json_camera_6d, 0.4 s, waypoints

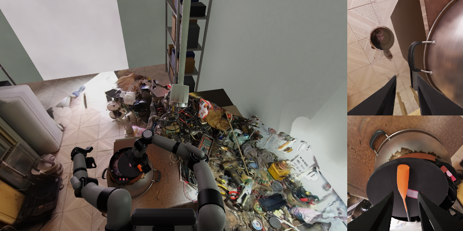R -213 291 1006, -11 65 75, -76 43 -49, 36. L -561 356 1166, 26 56 79, 96 -12 -23, 30. Camera 1200, 3 -70 -71
{"right": {"position": [-0.213, 0.291, 1.006], "rotation": [0.644, 0.619, -0.450, -0.757, 0.435, -0.487], "gripper": 0.036}, "left": {"position": [-0.561, 0.356, 1.166], "rotation": [0.034, -0.820, 0.572, 0.965, -0.122, -0.233], "gripper": 0.030}}

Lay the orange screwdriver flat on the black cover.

{"right": {"position": [-0.167, 0.276, 0.970], "rotation": [0.632, 0.629, -0.453, -0.770, 0.438, -0.464], "gripper": 0.037}, "left": {"position": [-0.561, 0.356, 1.166], "rotation": [0.035, -0.819, 0.573, 0.965, -0.121, -0.232], "gripper": 0.030}}
